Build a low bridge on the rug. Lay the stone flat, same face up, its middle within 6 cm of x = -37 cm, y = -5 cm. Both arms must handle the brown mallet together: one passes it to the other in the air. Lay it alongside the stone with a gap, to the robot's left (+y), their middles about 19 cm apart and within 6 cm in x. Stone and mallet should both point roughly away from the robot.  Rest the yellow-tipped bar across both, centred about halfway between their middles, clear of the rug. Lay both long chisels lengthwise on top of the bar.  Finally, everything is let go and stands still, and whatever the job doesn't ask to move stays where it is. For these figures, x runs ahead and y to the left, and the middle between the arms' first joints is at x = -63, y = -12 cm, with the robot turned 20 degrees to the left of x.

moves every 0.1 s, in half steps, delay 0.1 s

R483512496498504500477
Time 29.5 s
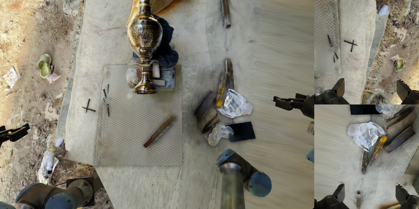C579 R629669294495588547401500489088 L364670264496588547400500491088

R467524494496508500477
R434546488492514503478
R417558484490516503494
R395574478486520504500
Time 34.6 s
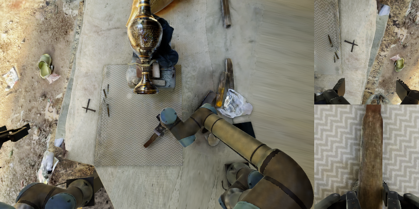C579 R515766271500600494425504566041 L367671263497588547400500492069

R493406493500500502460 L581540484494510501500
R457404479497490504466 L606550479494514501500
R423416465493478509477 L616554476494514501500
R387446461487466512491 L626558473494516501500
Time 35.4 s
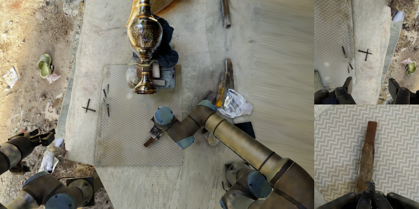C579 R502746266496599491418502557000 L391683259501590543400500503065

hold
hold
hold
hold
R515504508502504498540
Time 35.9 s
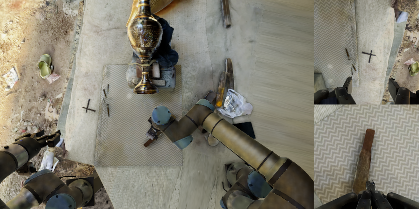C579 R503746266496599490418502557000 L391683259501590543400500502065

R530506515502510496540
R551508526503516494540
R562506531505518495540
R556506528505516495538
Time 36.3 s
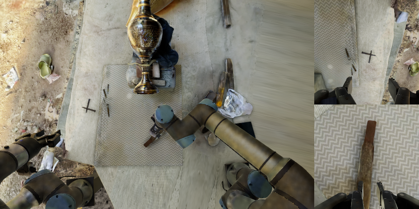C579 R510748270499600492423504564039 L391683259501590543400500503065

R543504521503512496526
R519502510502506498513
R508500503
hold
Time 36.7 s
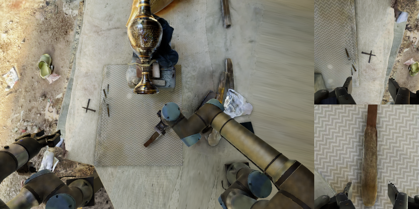C579 R516749273500600494427504568065 L391683259501590543400500503065

hold
hold
R500516500
R500536498
R500564496
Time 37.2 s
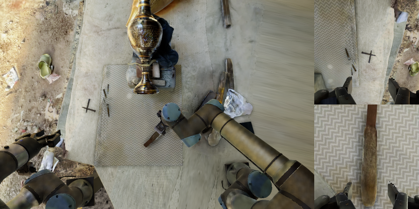C579 R516751273500600494427504568065 L391683259501590543400500503065

R500576496500500502500
R500574496
R500564496
R500550498
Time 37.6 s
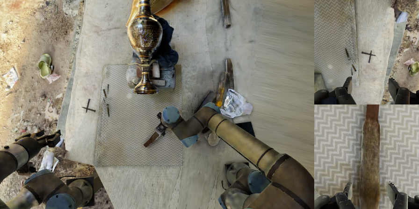C579 R515765272499600495426503568065 L391683259501590543400500503065

R500540498
R500522498500500500460
R500510498500500500460
R500502498500500500460
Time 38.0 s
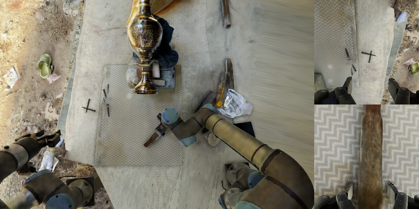C579 R515768272498600495426503568048 L391683259501590543400500503065

R500502500500500500460
R500502500500500500460
R500502500500500500460
R500482498500500500460 L520508498498502500500
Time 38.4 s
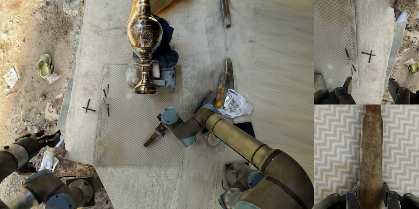C579 R515768272498600495426502568042 L391683259501590543400500503065

R500462496 L539518493498504500500
R497426494 L575536485496510500500
R493404495 L596546480496512500500
R455402481497488504490 L620556476494516501500
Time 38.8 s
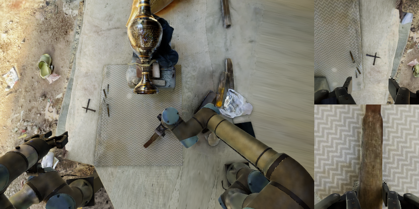C579 R515758270499600494426503568042 L402688256503591541400500508065

R420414467493476507490 L630560472494516501500
R383444464489464511490 L638566472492518503500
R374468471487462512490 L638564472494518503500
R378484488487466510490 L638566472494518503500
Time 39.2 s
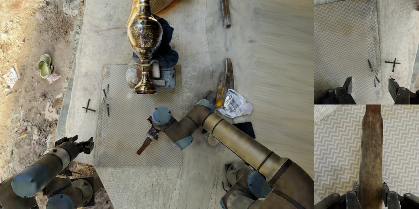C579 R497746265495599488415502552042 L427700251506593536402499519065

R393486501489470507490 L636564472494516501500
R425488509493478507490 L636566472492516501500
R444492507495484507490 L636566472492518501500
R474496503498494502490 L624560473492516501500
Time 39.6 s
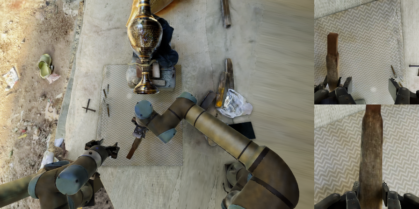C579 R481744265493598481408501538042 L452712246509595531404500529065

R488498501 L610554477494514503500
L580536482496510500500
L561526487498508500500
L530510494
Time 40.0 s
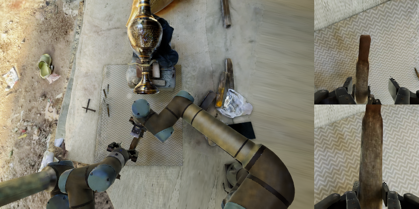C579 R480744265493598481407501538042 L468720242511596528407500536065

L514504498
hold
hold
L505516505
L507534509
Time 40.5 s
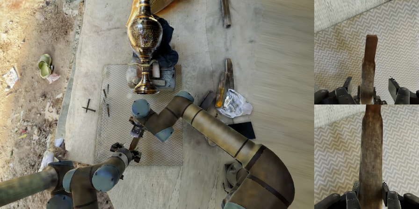C579 R480744265493598481407501538042 L470720242511596528407500537065

L510560515
L510572519498502500500
L509572521
L506562517
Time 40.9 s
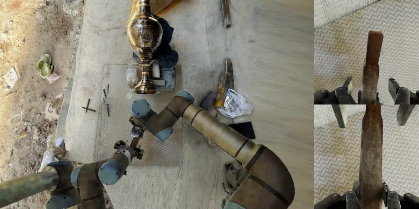C579 R480744265493598481407501538042 L471732246511596527407500538065

L505546511
L503536510
L501520506500500500460
L498510502500500500460
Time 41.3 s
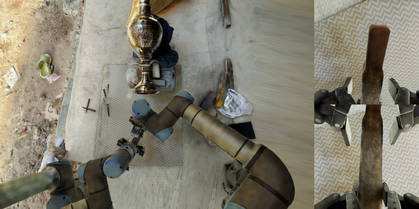C579 R480744265493598481407501538042 L472739248511596527407500538063

L500502498500500500460
L500502498500500500460
L500500500500500500464
L500500500500500500464
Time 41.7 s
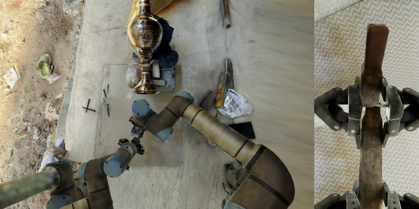C579 R480744265493598481407501538042 L472739248511596527407500538036

R498500500500500500524 L500500500500500500464
R498500500500500500524
R500500500500500500524
R502500500500498500519
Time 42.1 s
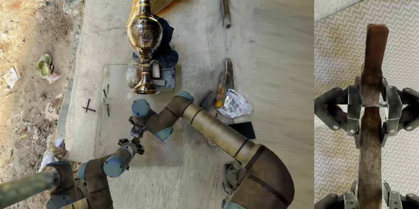C579 R480744265493598481407501538060 L472739248511596527407500538036

R502480500500498500506
R502458502
R519426508500502500500
R537410510
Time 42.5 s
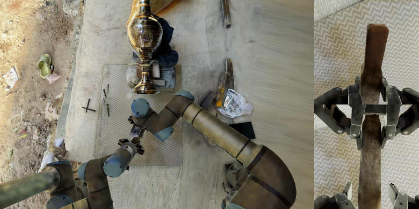C579 R481738266493598480407501537065 L472739248511596527407500538036

R586442508504506502511 L485510508504496498490
R619484504506508501511 L470520518508492497490
R646520505506510499511 L440540533515484492490
R644522511504510500500 L425550543519478492490
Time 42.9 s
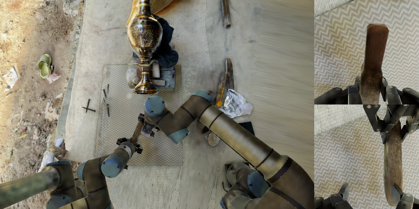C579 R503733267492598484409500542077 L465744252512593533405501532036

R642528525506510499500 L428570539519480492490
R641528538506510501500 L445580531513484494490
R633528555506508499500 L470574516508492497490
R630528563504510500500 L485558508
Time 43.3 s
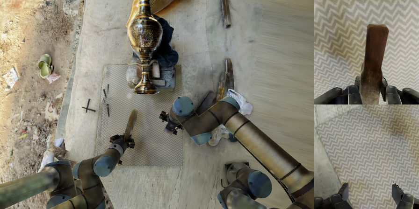C579 R526737273491599487412498547077 L457756257512590542403503523036

R625528572506510499500 L496528500
R626528574506510501500 L498514500
R626528574506508499500
R626528574504508500500
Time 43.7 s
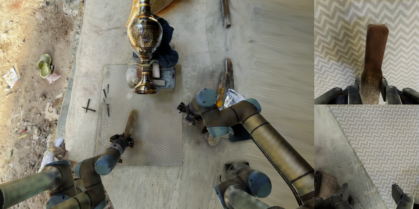C579 R552743288490599491415496553077 L456760257512590542403502523036

R626528574504510500500
R624528574504510500500
R613528565504508500500
R599524557504506500500
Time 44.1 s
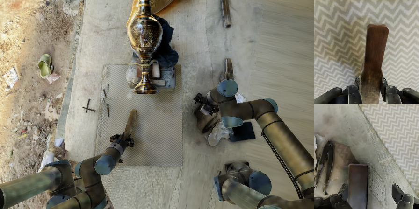C579 R571748300490599494418495557077 L456760257512590542403502523036

R571518540502506500500
R552514530
R524508513
R511502507
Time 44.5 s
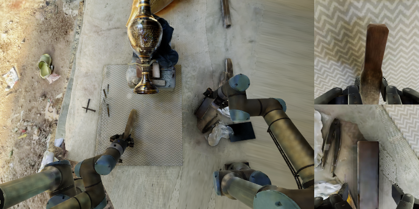C579 R582750306490599496420494559077 L456760257512590542403502523036

hold
hold
R498518500502500502500 L498516500
R496536498504500503500 L498534500
R494564497505500505500 L498538500
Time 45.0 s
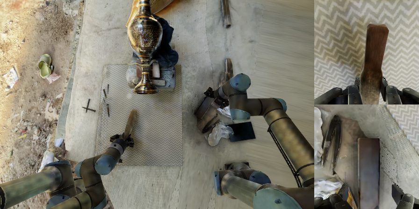C579 R581753306489599497420493559077 L456762257512590542403502523036

R494576497505500505500 L498530500
R494574497 L500522500
R494564497 L500520500
R494548497 L500512500
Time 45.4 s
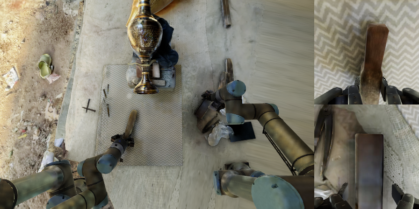C579 R580765306487599500420489559077 L456767257512590542403502523036

R494540497 L500504498
R496520498500500500460 L500500498500500500522
R500510498500500500460 L500500500500500500522
R500502498500500500460 L500500500500500498522
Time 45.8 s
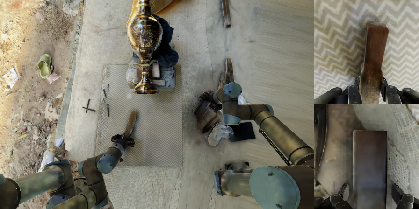C579 R579770306487599500420489559060 L456768257512590542403502523043

R500502498498500500460 L500500500500500498514
R500502498498500500460
R500502498500500500460
R500502498500500500460
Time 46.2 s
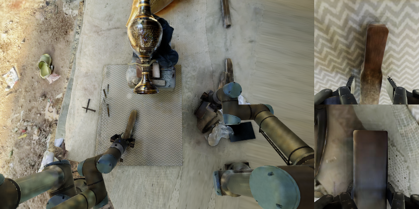C579 R579770306487599500420490559057 L456768257513590542403503523057

hold
hold
hold
hold
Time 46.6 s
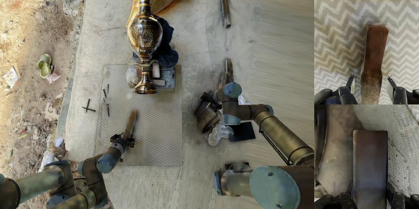C579 R579770306487599500420490559057 L456768257513590542403503523057

R500480498 L500480496
R500458498 L499460490
R496416500 L492424487500504502500
R492392499 L486406486498508502500
R455396473502494498490 L453422514495532509464
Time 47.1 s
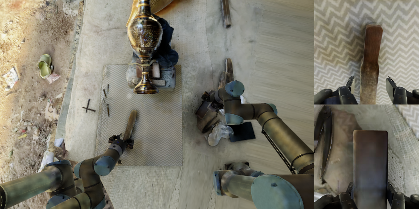C579 R578756305487599498420490559057 L453755255513590541404501528057

R421418447503488496490 L424454539491552513464
R388460423503482494490 L401490564490568519466
R384482419503482494490 L403502566490570519484
R377502414501482492490 L403514568490570519500
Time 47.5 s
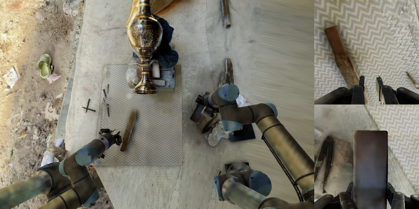C579 R561749293490600498414492551057 L439752264516594531420495560021

R377500414501482492490 L403512568490568519500
R377502416501482492490 L401512568490568519500
R377500416501482494490 L401514568490570521500
R377502416503482494490 L401514568490570519500
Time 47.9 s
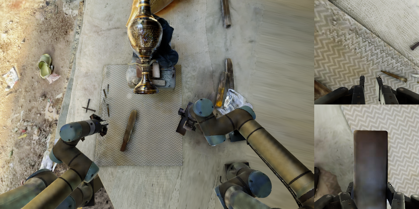C579 R539750277496600498409497541057 L420754277515597517455491589022

R377500414503482494490 L403514568490570519500
R377502416503482492490 L401512566490568519500
R377500414501482492490 L401514566490568521500
R393514426501484494490 L412512559490560517500
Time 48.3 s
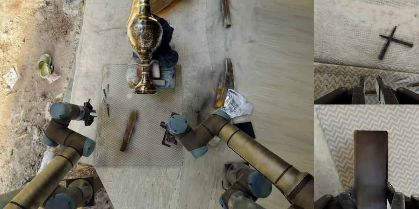C579 R514750259501600499404502528057 L400757291506600505504495600022

R410526438502488496490 L424512553492554515500
R448540468502492498490 L446508539493538511500
R474542485 L459506529497528508500
R496526500 L481502512498512504500
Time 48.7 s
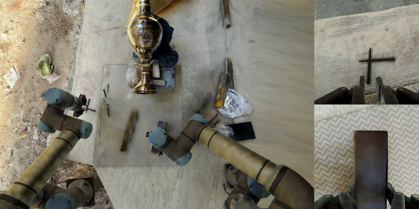C579 R505756252503600500403503524057 L391758298500600501526499596022

R498510500 L492500503
hold
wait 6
R500518500
R498538500
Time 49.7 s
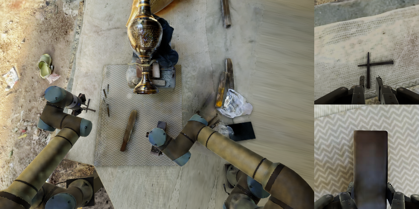C579 R504758253503600500403503524057 L390758298499600501528499596022

R500546500
R500538500
R502528498
R502526498
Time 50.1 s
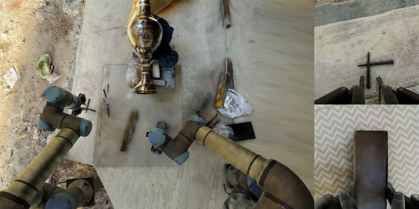C579 R504765253503600500403502524057 L390758298499600501528499596022

R502516498
R502508498
R502502498498500498520
R502502498498500498520
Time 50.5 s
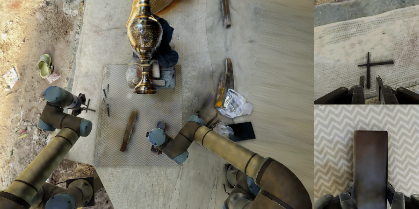C579 R504767253503600500403503524057 L390758298499600501528499596022

R502500500500500500520
R502500500500500500515
hold
hold
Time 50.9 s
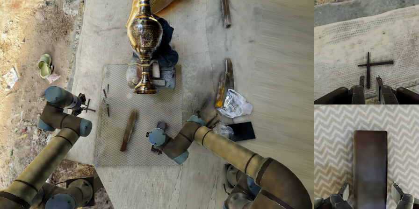C579 R504767252503600499403503524077 L390758298499600501528499596022

hold
hold
R498480500
R498460500
R502424504
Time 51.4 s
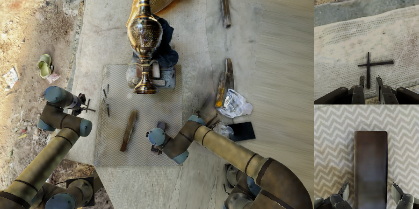C579 R504764253503600499403504524077 L390758298499600501528499596022

R509404507
R547418539500500502478
R580446565500502502478
R609482586500502502479
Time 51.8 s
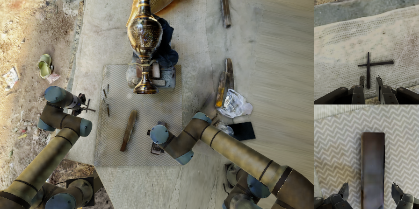C579 R511750259503600499403503524060 L390758298499600501528499596022

R611496585500500502495
R615508587498500504500
R613508587
R615508587
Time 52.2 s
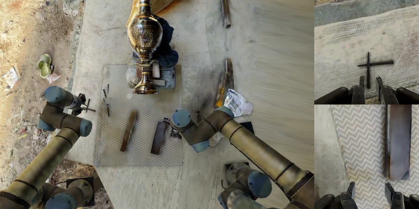C579 R535751277501600498403501524055 L390758298499600501528499596022

R613508587500500502500
R615506587
R613506587500500504500
R615508587
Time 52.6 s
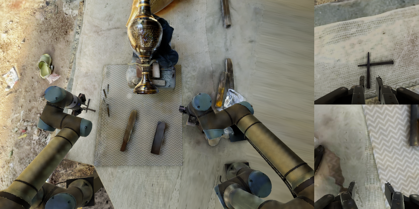C579 R553752291499600498403500524055 L390758298499600501528499596022

R613508587498500504500
R615510587
R613508589
R613508587500502502500
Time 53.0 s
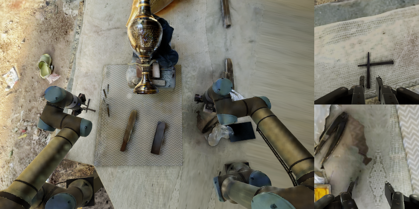C579 R574753308497600498403498524055 L390758298499600501528499596022

R613508589
R613508587498502504500
R611508587
R600508577
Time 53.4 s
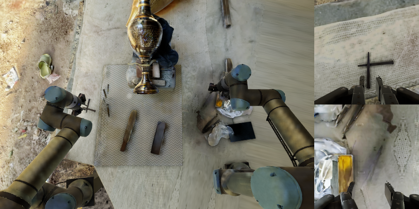C579 R595755324495600497403496525055 L390758298499600501528499596022

R587508568
R562506547
R546504535
R522502516
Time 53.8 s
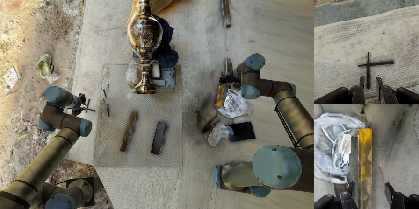C579 R608756334495600497403496525055 L390758298499600501528499596022

R511502507
hold
hold
R498518496500500502500
R497536492500500504500
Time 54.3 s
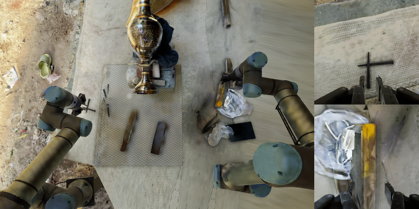C579 R609757335495600498403495525055 L390758298499600501528499596022

R495560489500502504500
R494572487500502504500
R495572491
R495564495
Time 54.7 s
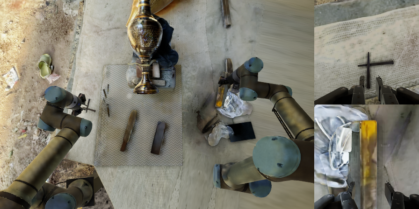C579 R609768333493600498404493526055 L390758298499600501528499596022

R496546498
R496538497
R498520496500500500460
R498510496500500500460
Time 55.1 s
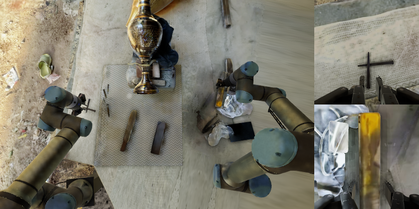C579 R608775333493600498404493526054 L390758298499600501528499596022

R500500498500500500460
R500500500498500500461
R500500500498500500462
R500500500500500500462
